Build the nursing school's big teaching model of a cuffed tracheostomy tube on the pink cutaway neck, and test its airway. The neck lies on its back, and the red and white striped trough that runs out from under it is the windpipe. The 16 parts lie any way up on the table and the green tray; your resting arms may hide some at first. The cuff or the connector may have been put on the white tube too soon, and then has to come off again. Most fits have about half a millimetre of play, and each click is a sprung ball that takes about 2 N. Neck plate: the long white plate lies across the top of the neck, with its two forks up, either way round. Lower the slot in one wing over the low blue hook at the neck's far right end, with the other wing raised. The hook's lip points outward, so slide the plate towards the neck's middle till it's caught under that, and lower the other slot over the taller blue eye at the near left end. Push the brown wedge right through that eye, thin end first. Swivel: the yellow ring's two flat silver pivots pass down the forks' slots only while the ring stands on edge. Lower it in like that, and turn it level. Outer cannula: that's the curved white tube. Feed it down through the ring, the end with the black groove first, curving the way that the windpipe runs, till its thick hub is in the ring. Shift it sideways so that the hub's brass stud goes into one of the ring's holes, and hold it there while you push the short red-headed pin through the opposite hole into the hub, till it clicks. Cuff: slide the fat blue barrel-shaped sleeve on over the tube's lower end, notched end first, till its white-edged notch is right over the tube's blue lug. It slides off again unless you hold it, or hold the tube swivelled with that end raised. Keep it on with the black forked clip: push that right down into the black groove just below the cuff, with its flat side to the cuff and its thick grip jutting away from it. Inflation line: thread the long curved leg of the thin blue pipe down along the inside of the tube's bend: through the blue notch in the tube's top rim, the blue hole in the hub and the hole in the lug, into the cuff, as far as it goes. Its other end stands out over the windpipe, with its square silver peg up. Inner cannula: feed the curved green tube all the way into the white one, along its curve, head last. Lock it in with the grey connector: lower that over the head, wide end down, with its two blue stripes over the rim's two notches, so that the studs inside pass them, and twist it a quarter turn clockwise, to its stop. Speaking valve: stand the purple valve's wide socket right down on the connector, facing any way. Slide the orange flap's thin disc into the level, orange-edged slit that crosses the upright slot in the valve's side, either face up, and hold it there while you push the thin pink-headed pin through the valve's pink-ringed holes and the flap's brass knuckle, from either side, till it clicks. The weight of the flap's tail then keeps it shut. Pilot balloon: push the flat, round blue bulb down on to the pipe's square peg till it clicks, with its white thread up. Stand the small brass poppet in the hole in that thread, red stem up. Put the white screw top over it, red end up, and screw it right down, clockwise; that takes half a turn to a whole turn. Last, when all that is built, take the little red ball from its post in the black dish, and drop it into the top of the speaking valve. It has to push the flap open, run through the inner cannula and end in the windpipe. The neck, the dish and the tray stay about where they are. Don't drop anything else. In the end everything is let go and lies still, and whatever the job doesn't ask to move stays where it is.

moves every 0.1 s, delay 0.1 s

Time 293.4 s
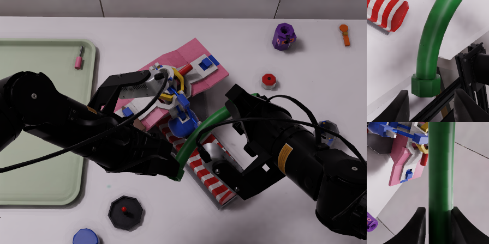C565 R516651329455552572442421521017 L489656305566575497572435476034

L498500502
L498500502
L499500502
hold
hold
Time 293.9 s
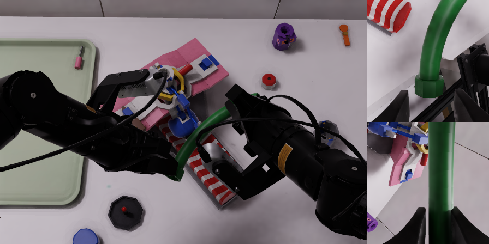C565 R516651329455552572442421521017 L488656305566575498573436476034

hold
R508501505495509505490 L495492502506500499500
R517503511490519510490 L489484505511500498500
R525502512484530517490 L493480506526500495500
R530500513480537522490 L500482506538502493500
R521495496477536528490 L503482507548502492500
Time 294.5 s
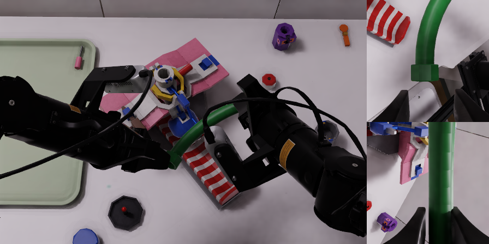C565 R520652330462556574457419540017 L486651306569572510570438465034

R511490479475533533490 L503480507552501493500
R505488465472531534490 L495474506552494490500
R503485458470530533490 L487469506550488486500
R504491451468528527490 L480459504540481476500
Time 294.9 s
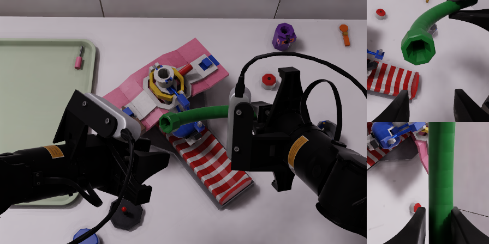C565 R524651324469565569505429570017 L486646306575548546565461435034

R504496446467526523490 L475452502531477467500
R501494455473520519490 L493451501519479462500
R497489466479516517490 L513454501514482462500
R496488481489510511490 L523474504510484474500
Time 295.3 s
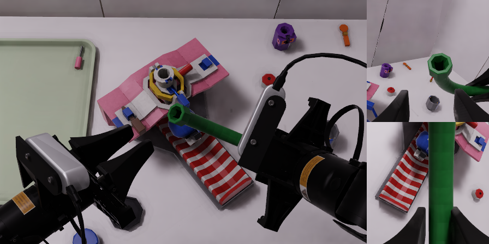C565 R524650308467578553541461582017 L483632305571503571566460436034

R498491491495505506490 L525498508506484486500
R500494497498502502490 L516504507504489495500
R501495499 L507503504502493498500
R502495500 L501500502501497499500
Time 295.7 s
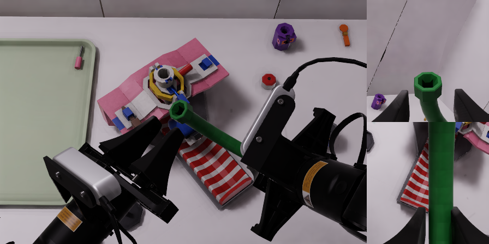C565 R523648304465579550548470582017 L491630307559488580568454443034

R502495500
R501496500
R501497500
hold
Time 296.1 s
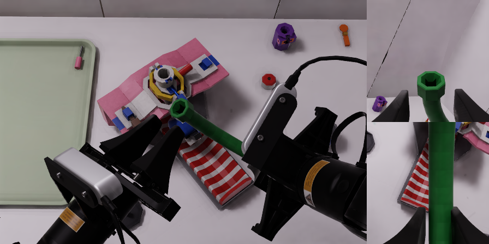C565 R523647304465579550549470582017 L491630307558487581568454444034

hold
hold
hold
hold
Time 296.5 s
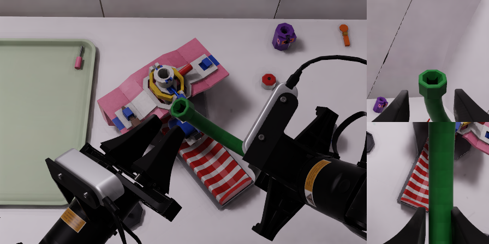C565 R523647304465579550549470582017 L491630307557487581569454444034

L504499505
L507498509499500501500
L509497511
L508498508
L507500507499502502500
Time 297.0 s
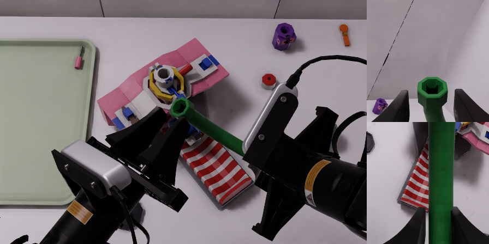C565 R523647304465579550549470582017 L493629310557487581569453445034

L507501506
L507501507
L506500506
L506500506
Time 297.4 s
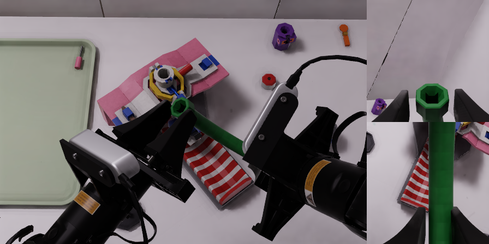C565 R523647304465579550549470582017 L495629312557488581569453445034

L506500506
L504501504
L503501502
L502501500
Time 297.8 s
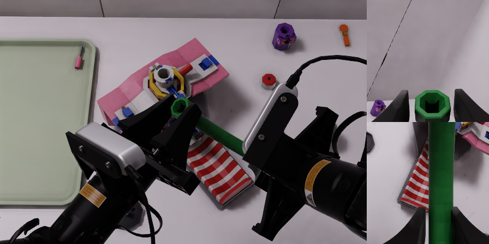C565 R523647304465579550549470582017 L496629314557489581569453445034

hold
hold
L501501500500501501480
L501501500500501501480
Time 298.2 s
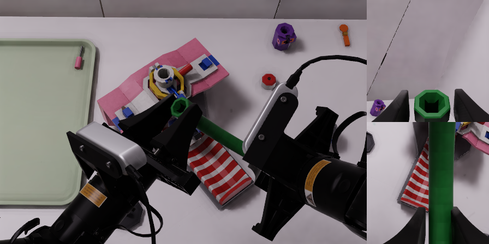C565 R523647304465579550549470582017 L496629314558489581569453444030

L501500500500500500490
L500500500500500500491
L500500500500500500491
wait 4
R500501500500500500514
